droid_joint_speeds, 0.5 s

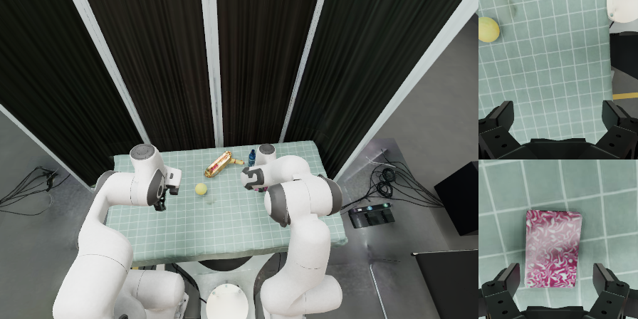R joints 5 28 4 -125 -4 152 59, 547 -159 37, -1 0 -100, -100 3 1, 70. L joints 0 -40 -1 -154 1 113 45, 330 248 317, 0 2 -100, -100 2 0, 85. Camera -82 -40 1265, 54 0 -84, 3 -100 2

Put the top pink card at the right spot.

[0.01, 0.10, -0.03, 0.04, 0.00, 0.06, 0.06, 0.18, 0.00, 0.00, 0.00, 0.00, 0.00, 0.00, 0.00, 0.00]
